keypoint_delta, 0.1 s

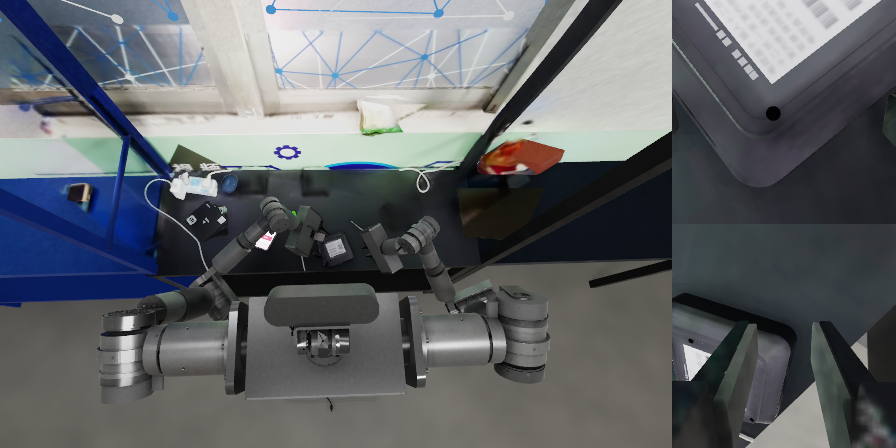R 120 1201 315, -28 94 18, 48 30 -82, 21. L -37 1256 355, 49 86 -15, -30 0 -95, 80. Camera 1280, 1 95 33, 100 -1 0

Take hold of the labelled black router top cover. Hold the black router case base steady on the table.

R496496491492500490500500508 L498500501497502502498502502
